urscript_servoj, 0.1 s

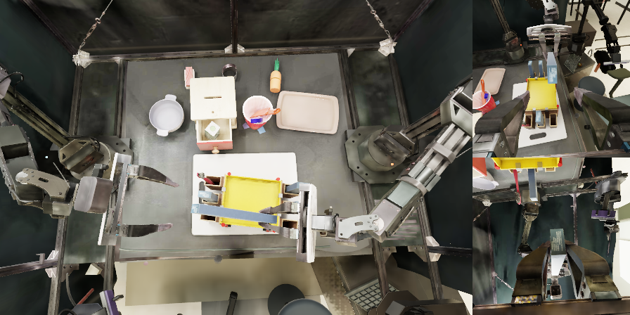R joints 43 -5 11 -56 55 -105, -207 -41 324, 12 86 -50, -99 15 1, 16. L joints -52 -28 16 51 55 -55, -177 141 418, -13 -91 -39, -99 13 1, 65. Camera -221 20 925, 25 -1 -97, -4 -100 0
servoj([0.7576, -0.0787, 0.1854, -0.9838, 0.9546, -1.8251]) # right
rq_move(191) # right
servoj([-0.9010, -0.4880, 0.2851, 0.8871, 0.9654, -0.9640]) # left
rq_move(1) # left

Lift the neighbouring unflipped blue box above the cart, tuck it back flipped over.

servoj([0.7590, -0.0809, 0.1921, -0.9829, 0.9547, -1.8249]) # right
rq_move(217) # right
servoj([-0.9002, -0.4880, 0.2851, 0.8873, 0.9652, -0.9640]) # left
rq_move(0) # left
